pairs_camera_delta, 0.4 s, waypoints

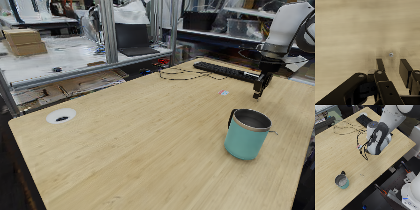R 442 -45 742, -5 86 51, -75 31 -58, 26. Camera 360, 3 -85 -52

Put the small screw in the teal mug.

position x=+2 y=+12 z=+2 rotation rx=+0.1 ry=+0.8 rz=-0.1 grip=+1
